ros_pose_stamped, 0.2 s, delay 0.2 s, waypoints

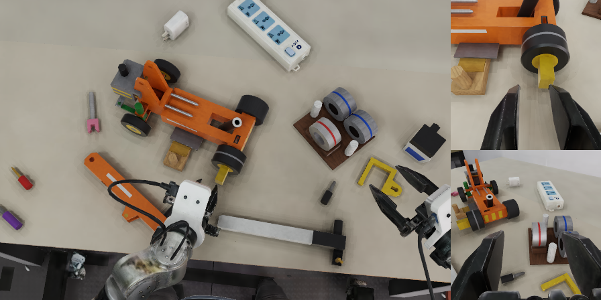R 305 -215 160, 68 71 -20, 72 -69 0, 48. L 283 58 52, 84 -19 -51, -23 -97 -3, 24. Camera 60 -6 935, 32 5 -95, 15 -99 0
right_pose: {position: {x: 0.3046, y: -0.2154, z: 0.1597}, orientation: {x: -0.713, y: -0.303, z: -0.582, w: 0.248}}
right_gripper: {position: 0.0481}
left_pose: {position: {x: 0.2830, y: 0.0578, z: 0.0521}, orientation: {x: 0.861, y: -0.110, z: 0.494, w: 0.045}}
left_gripper: {position: 0.0241}

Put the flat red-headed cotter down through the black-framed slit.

right_pose: {position: {x: 0.3048, y: -0.2158, z: 0.1594}, orientation: {x: -0.713, y: -0.305, z: -0.582, w: 0.246}}
left_pose: {position: {x: 0.2594, y: 0.0979, z: 0.0693}, orientation: {x: 0.861, y: -0.077, z: 0.503, w: -0.019}}
left_gripper: {position: 0.0245}
